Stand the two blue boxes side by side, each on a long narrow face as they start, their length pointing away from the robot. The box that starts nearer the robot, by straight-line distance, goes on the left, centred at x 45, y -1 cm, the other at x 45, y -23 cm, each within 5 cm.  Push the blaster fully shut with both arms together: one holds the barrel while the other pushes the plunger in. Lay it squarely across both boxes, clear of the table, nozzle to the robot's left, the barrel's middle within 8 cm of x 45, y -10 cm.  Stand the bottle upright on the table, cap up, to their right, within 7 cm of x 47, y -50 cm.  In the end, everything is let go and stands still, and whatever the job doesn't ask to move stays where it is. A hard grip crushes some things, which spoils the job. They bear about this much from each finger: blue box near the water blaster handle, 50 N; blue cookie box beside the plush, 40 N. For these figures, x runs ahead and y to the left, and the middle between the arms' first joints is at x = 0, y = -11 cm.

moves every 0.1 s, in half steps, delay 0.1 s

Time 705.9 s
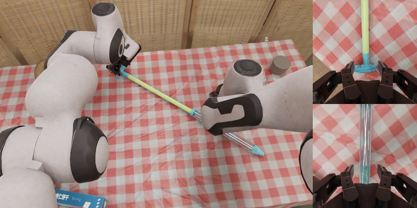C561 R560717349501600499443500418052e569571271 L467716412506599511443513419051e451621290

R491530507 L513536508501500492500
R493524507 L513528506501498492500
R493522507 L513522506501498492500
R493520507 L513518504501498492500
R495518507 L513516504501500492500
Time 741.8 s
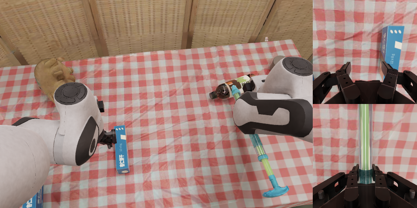C561 R580700339500600500599500514026e575561251 L451704321498600499599502516066e450562237

L417480438501500494500
L417480440503500494500
L419480440503500494500
L420482442
L420482442
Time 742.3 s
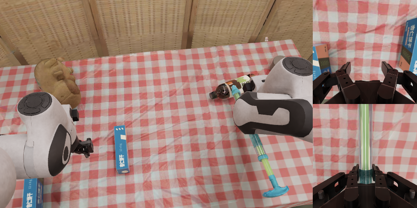C561 R581700339500600500599500514026e575561251 L433703313498600497598502518066e446560231

L420484442505500497500
L422486445
L420492444
L420496444
L425500447
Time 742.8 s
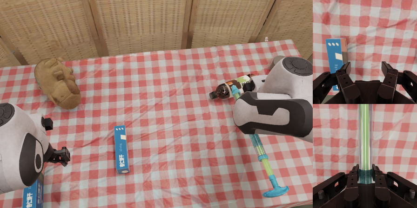C561 R580700339500600500599500514026e575561251 L416703305499600498598501520066e443560227

L446498457
L457500463502504498500
L467502468
L468504471
L472506471
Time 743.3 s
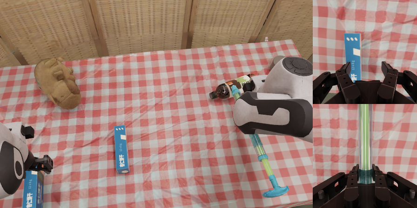C561 R580700339500600500599500514026e575561251 L406704300500600498598501520066e440560226

L476508474
L480508476
L489506482
L491506482
L490506484
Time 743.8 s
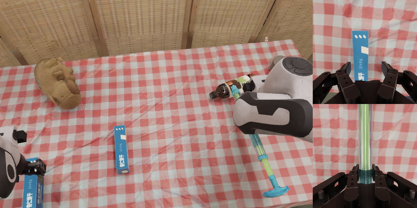C561 R580700339500600500599500514026e575561251 L402705298499600498598501520066e439560227

L487508482
L487508482
L490506484
L496504487
L502500490
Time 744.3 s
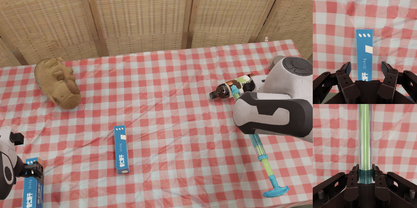C561 R580700339500600500599500514026e575561251 L400706297499600498598501520066e439560228

L504500490
L504500490
L503500492
L503500492
L504500490
L504500490
L504498490
L504498490
L504498490
L504498490
L504498490
L503498492
L505498493
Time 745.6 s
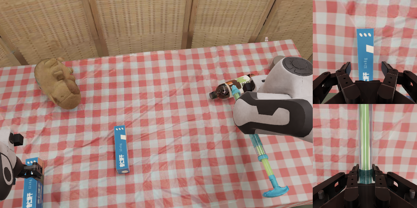C561 R580700339500600500599500514026e575561251 L399706296499600498598501519066e439560228

L507498497
L508496499
L508496499
L508494501
L508494501
L508494501
L508494501
L508494499
L506494499
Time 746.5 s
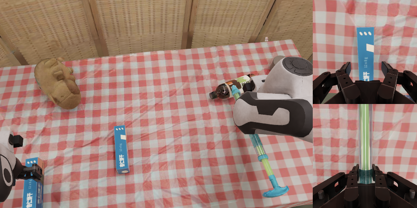C561 R580700339500600500599500514026e575561251 L399707296500600498598501518066e438560228

L504496499
L502496498
L502496498
L502496498
L502512500502498498500
L502528500
L502554500
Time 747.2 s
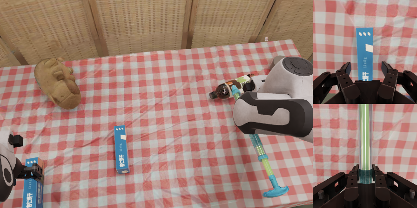C561 R580700339500600500599500514026e575561251 L400707296500600500598500519066e438560228

L500578502502498500500
L498584502
L496584501
L493566503
L493550505
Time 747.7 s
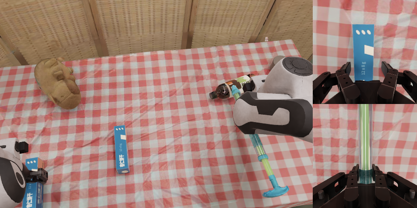C561 R580700339500600500599500514026e575561251 L401718295501600502598499520066e437563237

L492530511496500499460
L492518513498500500460
L492510515498500500460
L492508515498502500460
L494510513498502500460
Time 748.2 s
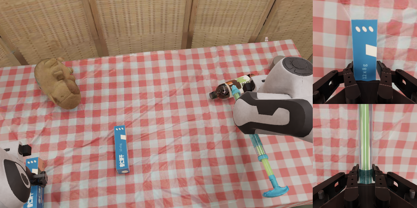C561 R580700339500600500599500514026e575561251 L400720295501600501598499520038e435565242

L494510511498502500462
L496512512498500500466
L496512512498500500466
L496512512498500500466
L496510512
L494512511
L494512509
L494510509
L494488509
L494464509
L514424514
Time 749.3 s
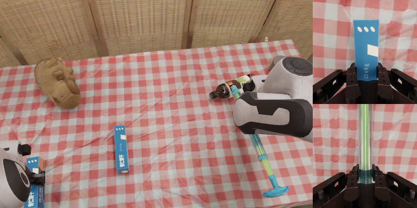C561 R580700339500600500599500514026e575561251 L400720296500600502598499520034e436564239

L534386516
L565390523
L585406526
L598434520500500500490
L578464507
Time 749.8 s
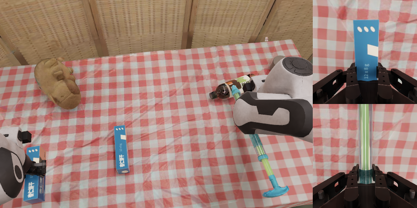C561 R580700339500600500599500514026e575561251 L407706301501600502598499519034e440560229

L578480505
L580486507
L589486512
L573486510
L575484510
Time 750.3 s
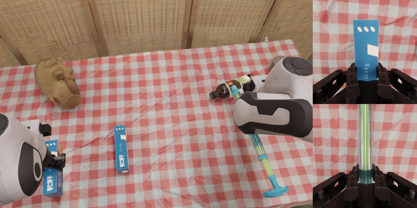C561 R580700339500600500599500514026e575561251 L421703305501600502598498518034e443559225

L577484512
L589482516
L571484512
L574482516
L576480518496498501490
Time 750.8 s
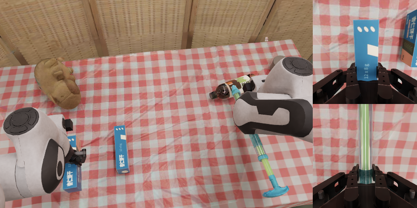C561 R580700339500600500599500514026e575561251 L437702308501600502599499517034e447559225

L587480524
L569482521
L573482524
L577484525
L589486529
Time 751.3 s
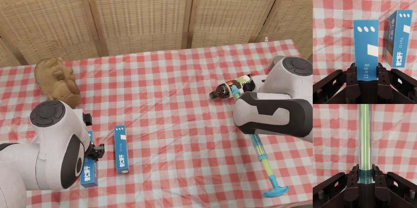C561 R580700339500600500599500514026e575561251 L450700312501600502599499516034e449559225

L573490524
L577492525
L579494527496496499490
L588494531
L573496526
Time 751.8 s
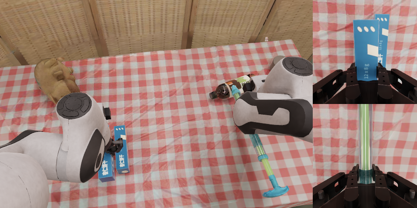C561 R580700339500600500599500514026e575561251 L462698315501600503599499516034e451559227

L577496527494496501490
L581494527494496501490
L590492533494496501490
L573494526496496501490
L576494529495496503490
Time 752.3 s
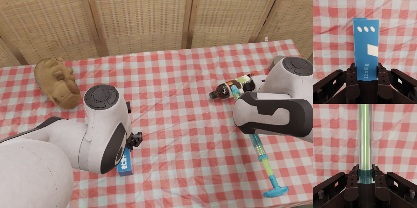C561 R580700339500600500599500514026e575561251 L477697319502600503599498515034e454560230

L578496529495496503490
L586494532495496503490
L569496527495498505490
L570496530495498505490
L574496532497498506490
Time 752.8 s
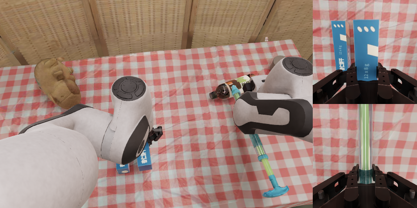C561 R580700339500600500599500514026e575561251 L492696323503600502599496515034e457562235

L583494536497498506490
L566496529497498506490
L570496532497498508490
L573496534497496508490
L583494538497496508490
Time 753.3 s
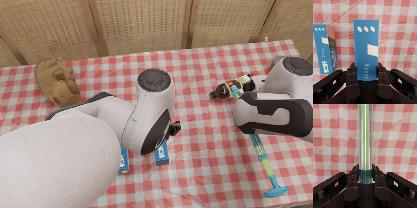C561 R580700339500600500599500514026e575561251 L506694328504600501599496514034e460565241

L568496531499496506490
L570508532499498506490
L570522534499498508490
L577530535497498508490
L564556533497498508490
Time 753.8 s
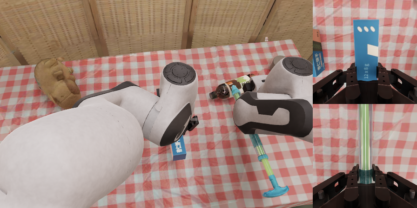C561 R580700339500600500599500514026e575561251 L518695331504600501599496513034e464568246

L548578528499496508490
L529590523499496508490
L515576523501496506490
L509566522503496507490
L504554523503496507490
